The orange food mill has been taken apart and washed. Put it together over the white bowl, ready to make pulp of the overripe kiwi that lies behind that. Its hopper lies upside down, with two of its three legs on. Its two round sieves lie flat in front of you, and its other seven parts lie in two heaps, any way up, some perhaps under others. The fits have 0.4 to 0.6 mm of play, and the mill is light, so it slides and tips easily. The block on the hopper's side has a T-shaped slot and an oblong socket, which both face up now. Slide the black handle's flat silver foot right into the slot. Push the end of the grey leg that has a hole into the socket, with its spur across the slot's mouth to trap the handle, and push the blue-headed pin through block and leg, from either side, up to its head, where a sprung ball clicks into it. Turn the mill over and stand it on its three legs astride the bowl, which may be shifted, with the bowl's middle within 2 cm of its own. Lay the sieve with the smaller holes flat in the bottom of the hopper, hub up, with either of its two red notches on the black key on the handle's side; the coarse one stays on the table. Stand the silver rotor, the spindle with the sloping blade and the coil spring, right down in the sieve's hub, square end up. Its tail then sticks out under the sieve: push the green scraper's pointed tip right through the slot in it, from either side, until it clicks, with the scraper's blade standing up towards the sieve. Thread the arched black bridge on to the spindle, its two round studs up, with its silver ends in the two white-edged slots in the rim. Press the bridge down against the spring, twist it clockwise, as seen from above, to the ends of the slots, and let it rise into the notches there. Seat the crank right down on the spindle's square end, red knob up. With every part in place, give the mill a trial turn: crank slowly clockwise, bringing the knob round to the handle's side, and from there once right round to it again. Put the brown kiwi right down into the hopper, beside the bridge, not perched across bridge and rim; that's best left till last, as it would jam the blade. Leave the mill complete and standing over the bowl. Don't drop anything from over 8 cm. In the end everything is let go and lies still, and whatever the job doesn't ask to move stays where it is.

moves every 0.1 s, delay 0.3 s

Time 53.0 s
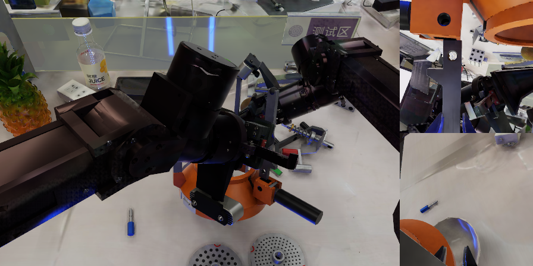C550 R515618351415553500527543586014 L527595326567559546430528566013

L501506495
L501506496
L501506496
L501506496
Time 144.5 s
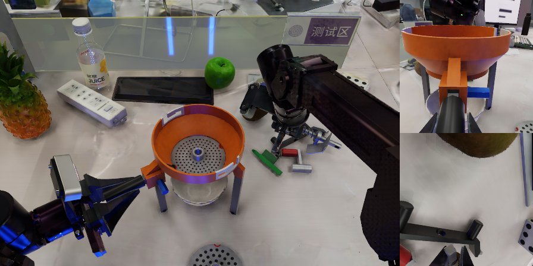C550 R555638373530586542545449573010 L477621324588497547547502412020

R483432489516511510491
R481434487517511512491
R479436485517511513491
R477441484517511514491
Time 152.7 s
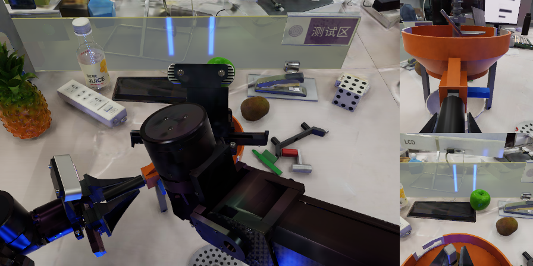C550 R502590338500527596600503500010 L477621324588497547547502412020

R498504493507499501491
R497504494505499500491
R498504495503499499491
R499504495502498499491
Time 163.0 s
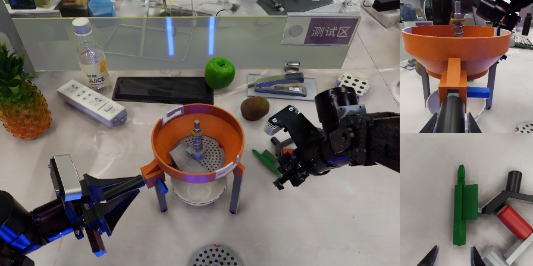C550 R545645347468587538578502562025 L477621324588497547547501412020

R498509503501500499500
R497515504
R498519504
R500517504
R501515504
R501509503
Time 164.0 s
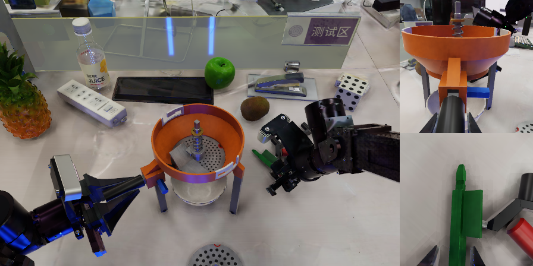C550 R543652349468586538577501563025 L477621324588497547547501412020

R502503500500501499475
R502502499500501499488
R502502499499501499488
R502502499499501499488
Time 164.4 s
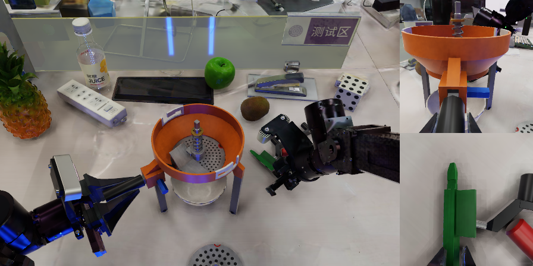C550 R544653350468586539577500563012 L477621324588497547547501412020

R501502498
R501502498
R498502496
R495501494
R494501493
R493501492
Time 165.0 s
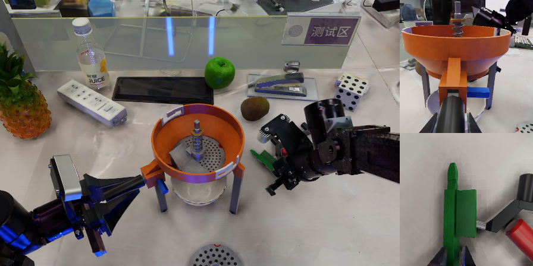C550 R544653350469586540578499563012 L477621324588497547547501412020

R494501493498499502514
R495501494498499502509
R496501494498498502507
R496501495
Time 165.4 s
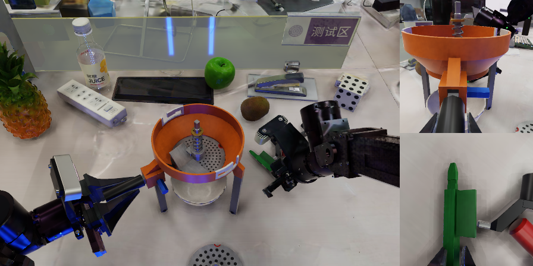C550 R543653349471586541579498562013 L477621324588497547547501412020

R496502495
R496502495
R497501496
R498501497
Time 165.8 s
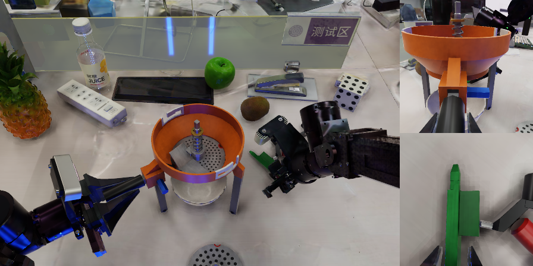C550 R542653349470586540579498562021 L477621324588497547547501412020

R499501497499500500479
R499501498499500500479
R500501498499500500490
R500501499500500500491
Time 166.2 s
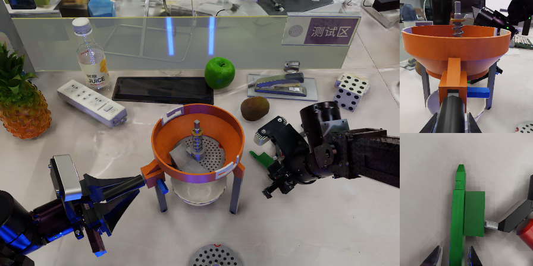C550 R542653348469586540578500563015 L477621324588497547547501412020

R500501499500500500491
R500499499
R500498499
R500487499
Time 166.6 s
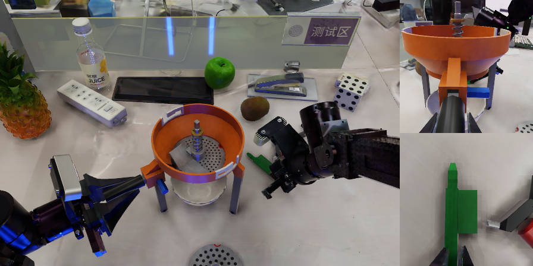C550 R542653348469586539578500563010 L477621324588497547547501412020

R501477500
R501469505505498501491
R500463512512495503491
R498468515517491504491
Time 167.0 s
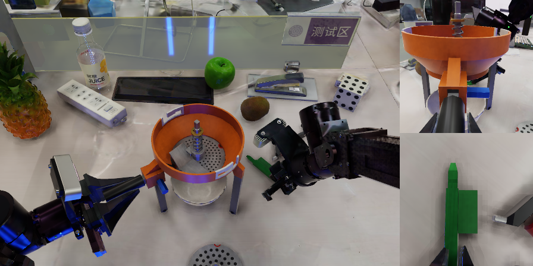C550 R542652346469588536578502563009 L477621324588497547547501412020

R497474515520488505491
R495477516522486505491
R495475517524486505491
R495474517525486504491
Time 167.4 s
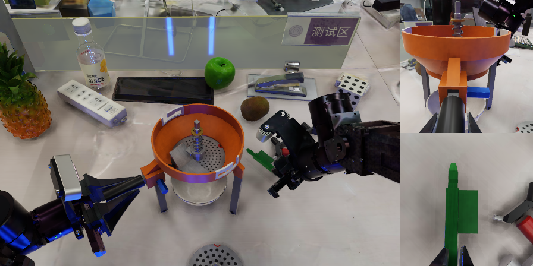C550 R541645345463584539572500569009 L477621324588497547547501412020

R495475517525487503491
R495475516525487503491
R495475516526487503491
R496475515526487502491
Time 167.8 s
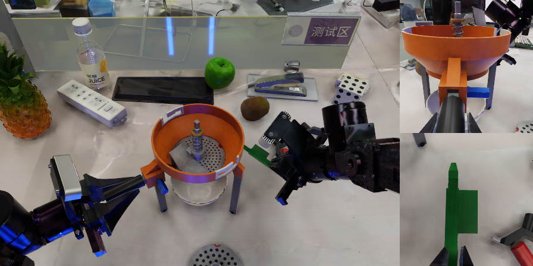C550 R539641347451573548560488579009 L477621324588497547547501412020

R496475515526487501491
R496477514526488501491
R496480513526488500491
R496481513526488500491
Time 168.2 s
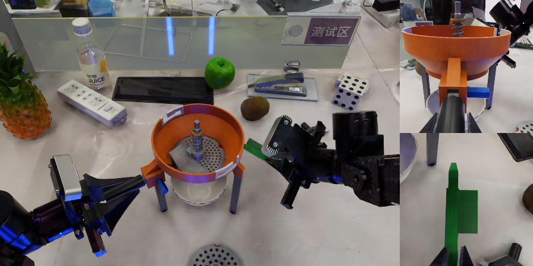C550 R536638348440559554547471584009 L477621324588497547547501412020

R496480513526489500491
R497481512526489499491
R497481511527490499491
R497482510527490499491
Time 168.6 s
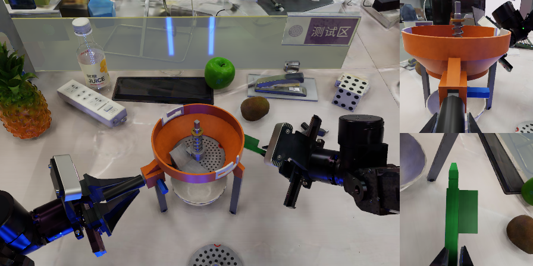C550 R534635350431545557534451580009 L477621324588497547547501412020

R497482510527490498491
R497482510527490498491
R498482510527491498491
R498482509527491498491
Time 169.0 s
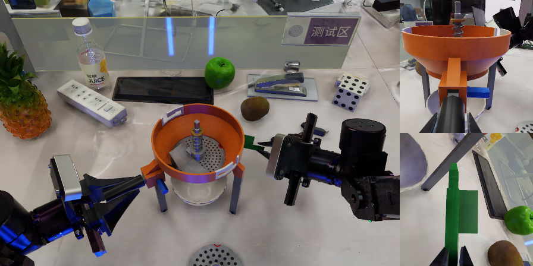C550 R532633352423532556523432570009 L477621324588497547547501412020

R498483509527492497491
R498484509528492497491
R498485509528492497491
R498485508528492497491
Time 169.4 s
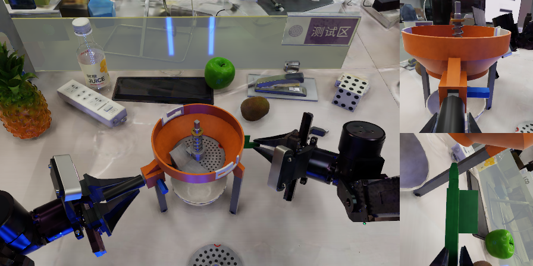C550 R530632353417520552513416553009 L477621324588497547547501412020

R498485507527493497491
R497486506527493497491
R496488505526494497491
R498489505520496498491
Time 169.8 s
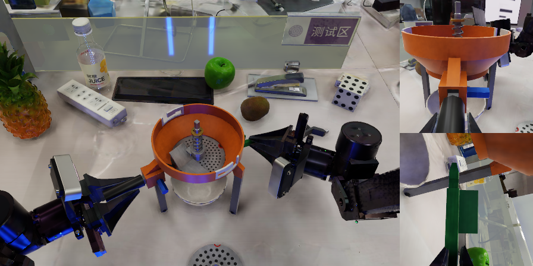C550 R528631355411510546505405531009 L477621324588497547547501412020

R498489503514498499491
R497489501512500499491
R496489500511500499491
R498490501509501500491
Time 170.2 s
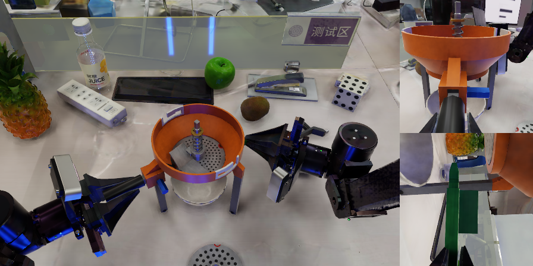C550 R526631355408503539501401511009 L477621324588497547547501412020

R500491503507501500491
R502491504506502500491
R502491504505502500491
R503491504505502500491
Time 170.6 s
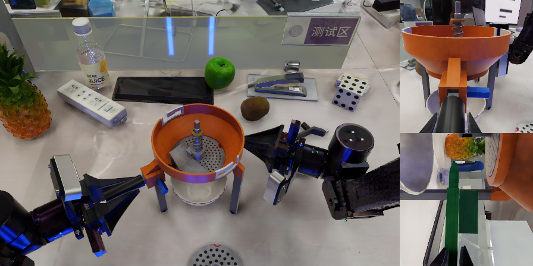C550 R524630354407502537500400505009 L477621324588497547547501412020

R503490505505502500491
R502491504505502500491
R502493503504501501491
R502495502
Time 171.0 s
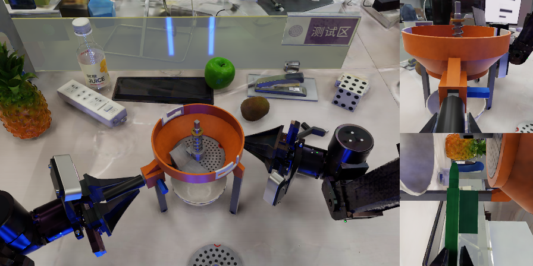C550 R524630354407502537500400504009 L477621324588497547547501412020

R501497501
hold
hold
hold
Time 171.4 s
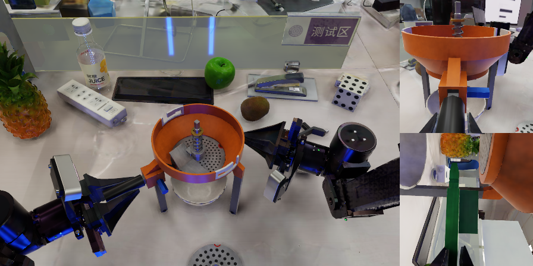C550 R524628355408500538500400499009 L477621324588497547547501412020

R497500500497499498491
R494498501495498496491
R491496499496498495491
R490497496498498497491
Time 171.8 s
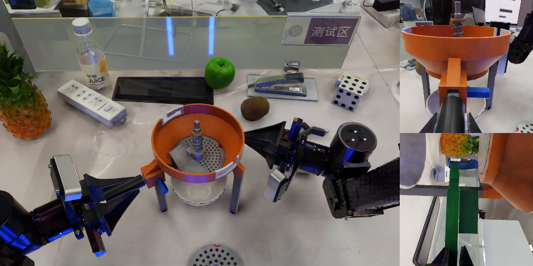C550 R524628355408500538500400500009 L477621324588497547547501412020

R492500496
R493500495
R494499495
R493498494
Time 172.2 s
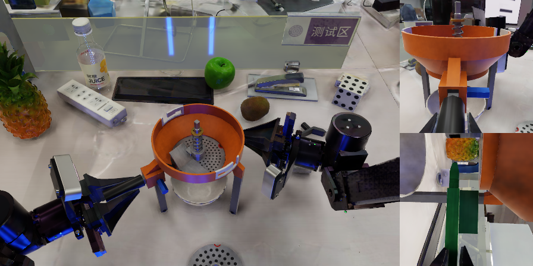C550 R521627355407506536496400506009 L477621324588497547547501412020

R494497495
R495496497
R497496498
R499497499
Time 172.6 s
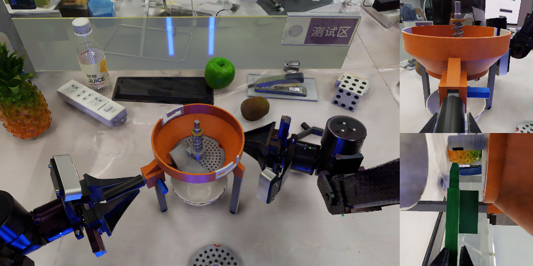C550 R519628353407506536496400507009 L477621324588497547547501412020

R499497499
R499498499
R499498499
R499498500
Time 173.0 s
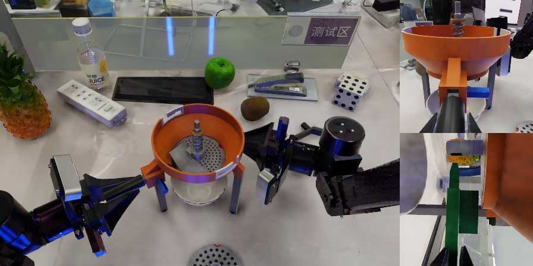C550 R519628352407506536496400507009 L477621324588497547547501412020

hold
hold
hold
R500500499
R500500497
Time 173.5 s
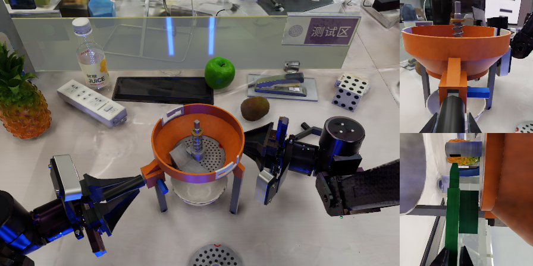C550 R518627352407506536496400505009 L477621324588497547547501412020

R500501497
hold
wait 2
R499501499
R498501499
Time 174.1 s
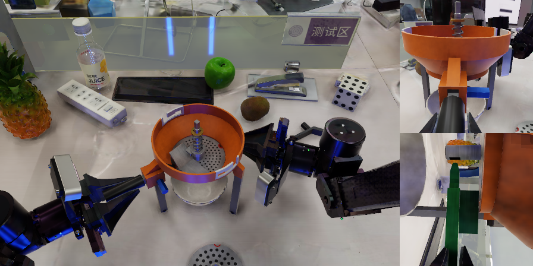C550 R518627351407506536496400505009 L477621324588497547547501412020

R497500498
R498500498
R497500498
R497500498
R495499496
R494499496
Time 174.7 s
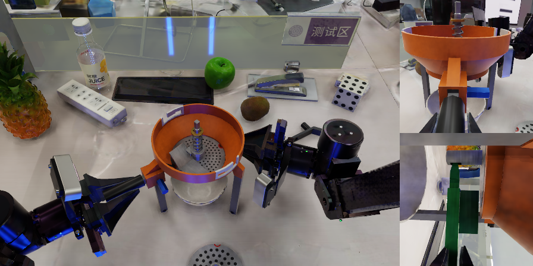C550 R517628351407506536496400505009 L477621324588497547547501412020

R494499496
R495500496
R494500495
R492500494
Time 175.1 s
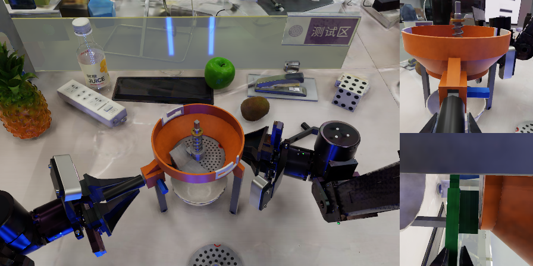C550 R515627349407506536495400505009 L477621324588497547547501412020

R490500493
R489500492
R490500491499496501491
R500500500500500500491
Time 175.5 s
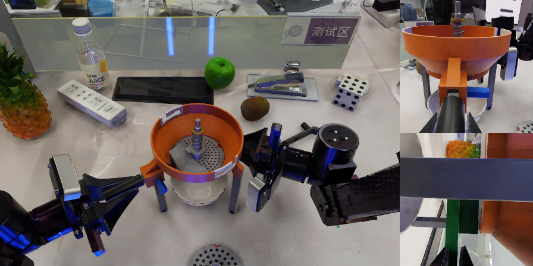C550 R515627349408506539495400505009 L476621324588497547547501412020

hold
hold
hold
hold
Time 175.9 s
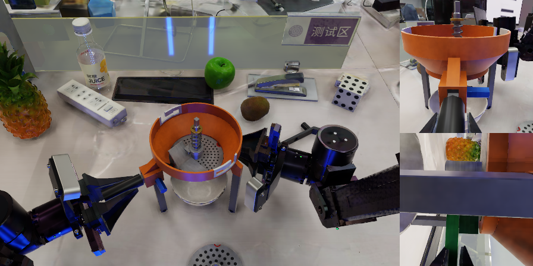C550 R515627349409506540495400504009 L476621324588497548548501412020

R501500500
R504499501500500500491
R504499501
R503499501
R502500501
R502500501
R502500501
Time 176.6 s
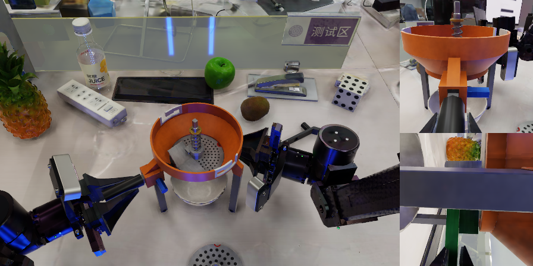C550 R515627349409506540495400505009 L476621324588497547548501412020

hold
hold
hold
R500500499
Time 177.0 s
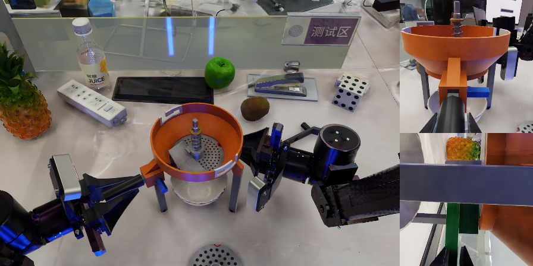C550 R516627349409506540495400504009 L476621324588497547547501412020

R499500498
R496500497499499500491
R494500495
R492500494
R492500494
R492500494
R492500494
R493500494
R495500496
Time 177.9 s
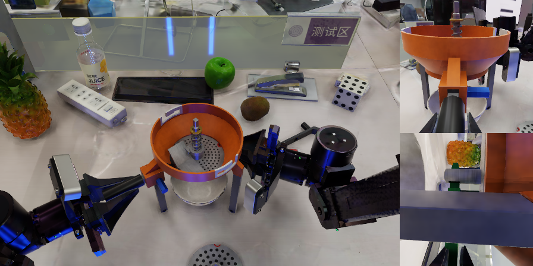C550 R514627348408507539495400505010 L476621324588497547547501412020

R495500496
R495500496
R495500496
R495500496
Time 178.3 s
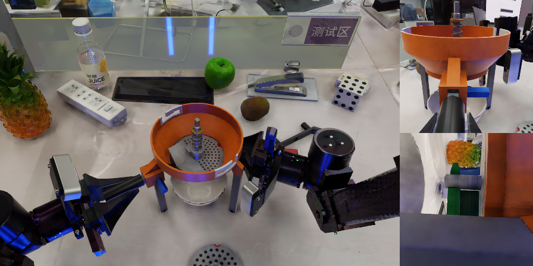C550 R513627347409507540495400505010 L476621324588497547547501412020

R496500496
R496500496
R500500500500500500491
hold
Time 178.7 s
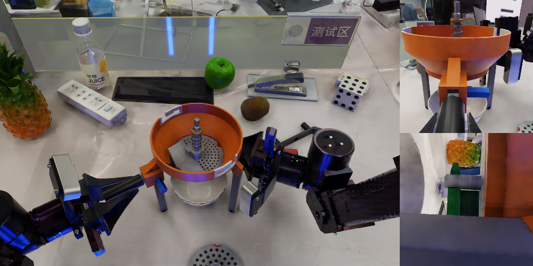C550 R513627347409507541495400505010 L476621324588497547548501412020

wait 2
R500500500500500500514
R500500500500500500509
R500500500500500500506
R506500504
R506500505
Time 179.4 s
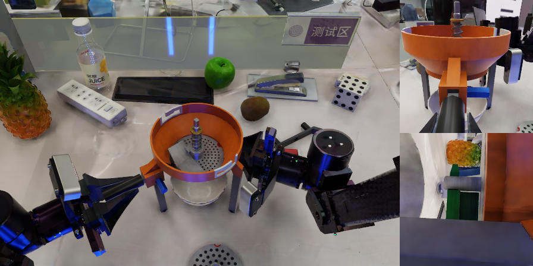C550 R512627347409507540495400505015 L476621324588497547547501412020

R504500504
R503501503
R504500502
R513500498
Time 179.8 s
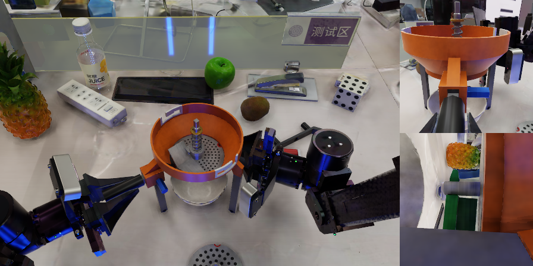C550 R512627347408506540495400505018 L476621324588497547547501412020

R519500493
R527498488500500500500
R531496486500500500500
R529488490499504504500
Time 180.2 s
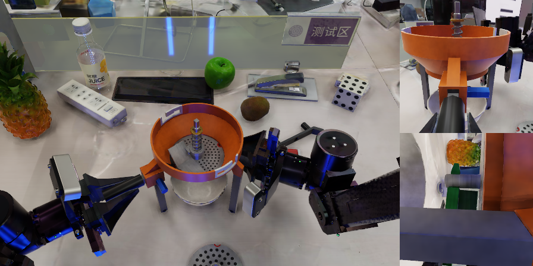C550 R515627347409507541495400505018 L476621324588497547547501412020

R526481495497508508500
R522475501495511512500
R522473506494514514500
R520475507493516515500
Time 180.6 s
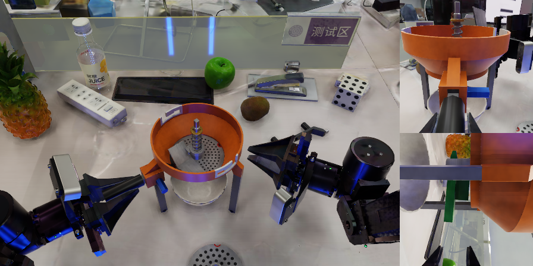C550 R527624343411505545498400507018 L476621324588497547547501412020

R519477508492516515500
R518480508492516515500
R517482508492516516500
R517484508492516516500
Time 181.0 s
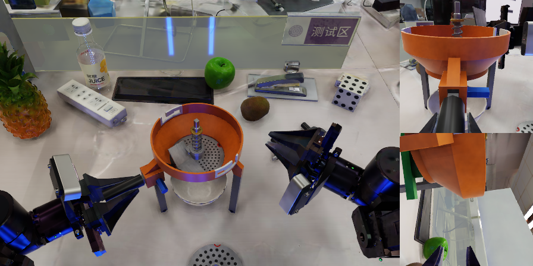C550 R534615344420494560516402512018 L476621324588497547547501412020

R516484508493515515500
R517486509493516515504
R516488509493516515505
R516491509492516516500
